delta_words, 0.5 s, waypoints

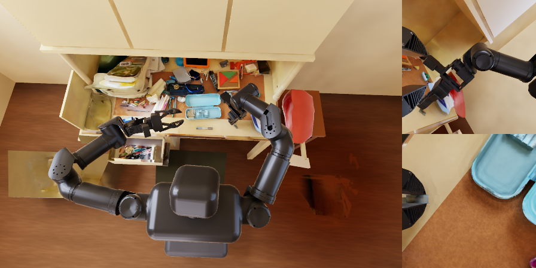R 198 1198 462, 0 100 0, 79 0 61, 11. L -96 945 392, 96 9 27, 15 64 -75, 41. Camera 1231, 0 95 30, 100 0 0

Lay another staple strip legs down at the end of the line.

R left 1 up 20 away 2 tipaway 0 close 9 L right 0 tipaway 0 open 1
